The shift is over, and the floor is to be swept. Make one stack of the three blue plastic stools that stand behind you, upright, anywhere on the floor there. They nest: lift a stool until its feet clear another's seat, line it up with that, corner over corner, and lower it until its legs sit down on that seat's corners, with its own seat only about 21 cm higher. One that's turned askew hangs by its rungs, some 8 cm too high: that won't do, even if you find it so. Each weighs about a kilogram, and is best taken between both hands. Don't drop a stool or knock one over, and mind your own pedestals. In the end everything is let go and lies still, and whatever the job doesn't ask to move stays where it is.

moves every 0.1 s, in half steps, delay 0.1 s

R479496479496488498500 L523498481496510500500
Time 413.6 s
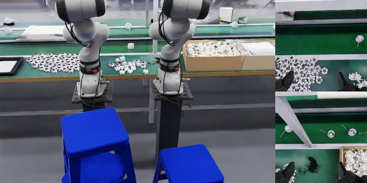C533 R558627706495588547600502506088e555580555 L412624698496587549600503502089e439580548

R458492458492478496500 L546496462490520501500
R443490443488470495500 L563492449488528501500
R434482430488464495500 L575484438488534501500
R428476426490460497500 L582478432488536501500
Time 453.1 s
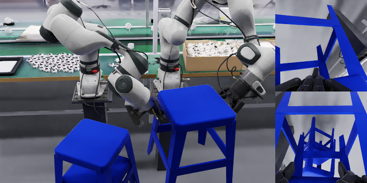C533 R598693508440579488521502402089e607575613 L532691497547575546459473587000e418593539

R459474484499500512500 L552458505505504484500
R459474482499500512500 L552458505505504484500
R459474480499500512500 L552458503505504484500
R459474480499500512500 L552456503505504484500
R459474480499500512500 L552456501505504484500
R453450478497500512500 L552434499505506484500
R449428475497502514500 L550410497505510482500
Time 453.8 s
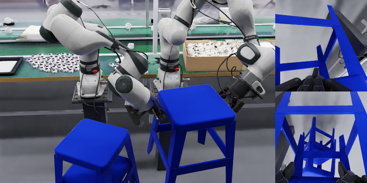C533 R597693508440579489521502402089e607575613 L532691497547575546459473587000e417593539

R441388471495502516500 L546370492505512482500
R435358471495504516500 L542338492507514482500
R439380473495504514500 L544362496507512484500
R439372475497504512500 L542352496507510486500
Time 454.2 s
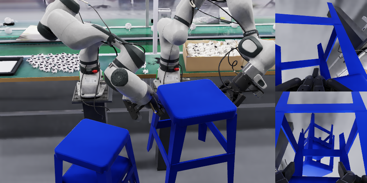C533 R596681507438577487521500402089e604572616 L531680495551574545460474588000e415589542

R439360475497504512500 L540346496507508488500
R437340473497504512500 L538330494507508488500
R443370473497504512500 L544356494507508486500
R441366473497504512500 L542348492507508486500
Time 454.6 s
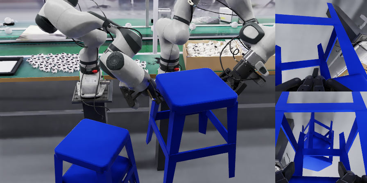C533 R593665506438577487521500402089e597567619 L529664495551574544460475588000e413583547

R439358473497504512500 L538340492509508486500
R443380475495502514500 L542364492509508484500
R441366473495502514500 L541348490509508484500
R437354473495504514500 L537338490509508484500
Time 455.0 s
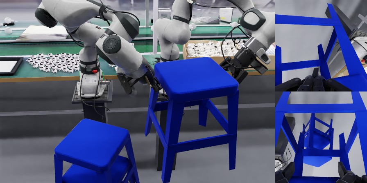C533 R591651505439578487521500402089e591563621 L526651494550575543461475588000e412578551

R441376475495504514500 L540360492509506484500
R439360473493504514500 L537346490507508482500
R425352472493506514500 L522340493507508482500
R429374474493506516500 L526362495507508482500
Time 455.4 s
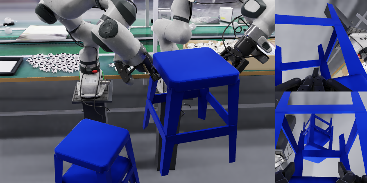C533 R589638504439578488521501402089e588561623 L524637493550575544461475588000e412575554

R419364472493508516500 L514352495507510482500
R399366469493510516500 L494354500507514482500
R409386473493510516500 L504376500507512482500
R393380470493512518500 L486374503507514484500
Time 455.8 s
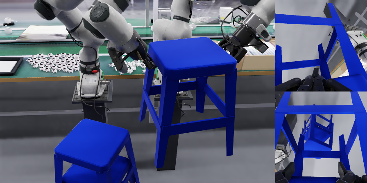C533 R584626503439579489519501402089e586560623 L518624493552574542462475589000e410572558

R383392472493514518500 L478388507505514484500
R373398469493518518500 L468394508503516482500
R373406469493518518500 L468404508503516482500
R367418471493520516500 L461420512501518482500
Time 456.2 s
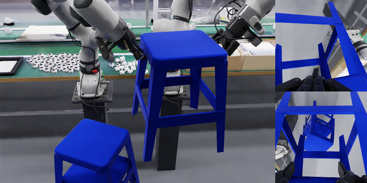C533 R573618500439578491514500401089e585559622 L508615493554574540467475591000e405568565

R365428471493520516500 L459430514501518482500
R371432473495518516500 L465436512501516482500
R367438473493520516500 L463440512499516482500
R365440471493520516500 L461442512499516480500
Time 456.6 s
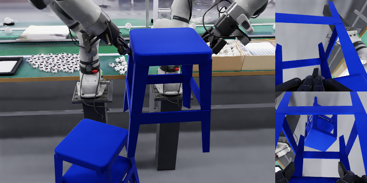C533 R561615498438578496507501400089e584559619 L495612495556575536474475593000e398566575

R371442471493518516500 L467442510499514478500
R367444469491518518500 L463440510497516478500
R366444467491520518500 L461438510497516478500
R370446467491518518500 L468436508497516478500
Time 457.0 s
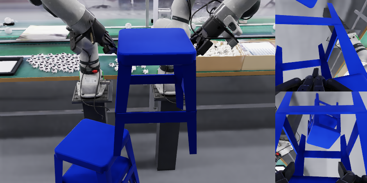C533 R548614496438578501500502400089e582558615 L482613497557575532481474595000e393564584

R366446467489520517500 L464436508497516478500
R362448467489522517500 L459436510497518478500
R369448469489520517500 L466434508497516478500
R365448471491522518500 L464434508497518478500e443526549
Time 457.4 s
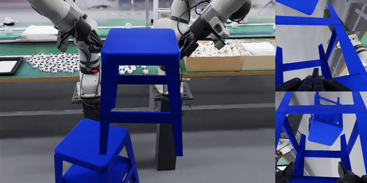C533 R535614493438578505493502400089e578557610 L470613499560575528488475596000e388565592

R363446473491522518500 L462432508497518478500e445528551
R369446475491522518500 L468434506495518480500
R365446477491522518500 L464434506495518482500
R361446479493524518500 L462436506495518482500
